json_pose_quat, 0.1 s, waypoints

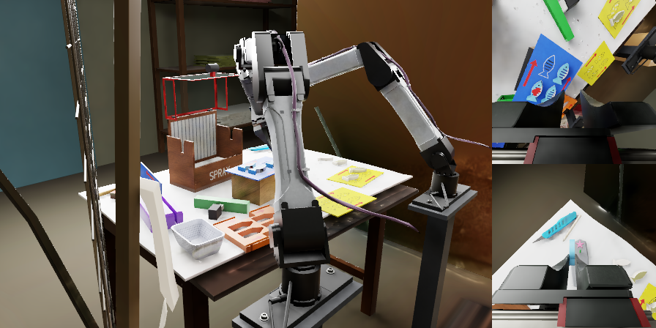R 554 -290 109, 57 -61 -55, -75 -66 -5, 11. L 321 1 154, -4 -48 -88, -74 -57 35, 33. Camera -345 777 427, 68 -67 -31, -71 -71 -1
{"right": {"position": [0.554, -0.290, 0.109], "rotation": [0.174, 0.798, -0.372, 0.440], "gripper": 0.011}, "left": {"position": [0.321, 0.001, 0.154], "rotation": [0.233, 0.883, -0.400, 0.080], "gripper": 0.033}}

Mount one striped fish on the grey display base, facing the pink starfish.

{"right": {"position": [0.553, -0.288, 0.107], "rotation": [0.176, 0.801, -0.374, 0.433], "gripper": 0.000}, "left": {"position": [0.333, -0.017, 0.148], "rotation": [0.179, 0.797, -0.560, 0.140], "gripper": 0.032}}
